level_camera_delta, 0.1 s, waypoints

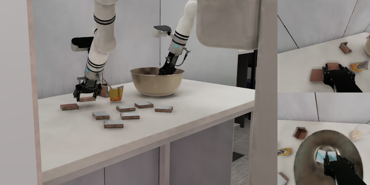R 100 278 1536, -31 92 25, 62 0 79, 47. L -186 293 1321, -26 71 65, 92 -1 38, 56. Camera 326, 0 21 98, 100 0 0

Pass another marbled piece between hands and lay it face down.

R499500499500500501499 L501512503499501501494
